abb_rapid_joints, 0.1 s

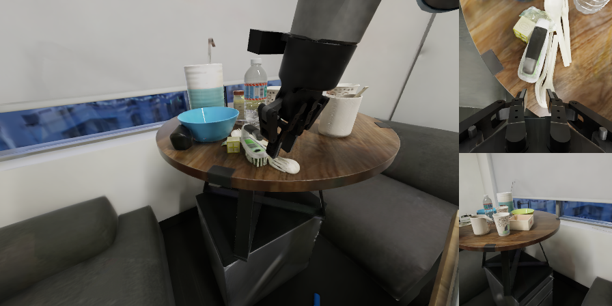R joints -162 -77 129 -156 -96 21, 433 259 53, 26 -2 -97, -6 -100 0, 30. Camera 276 481 178, 73 -50 -47, -59 -81 -5
MoveAbsJ [-161.8,-76.7,129.2,-156.3,-95.5,20.9], vmax, fine, tool0;
g_MoveTo 30.4;

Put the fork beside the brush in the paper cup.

MoveAbsJ [-162.0,-74.3,129.4,-158.9,-95.4,20.7], vmax, fine, tool0;
g_MoveTo 30.5;
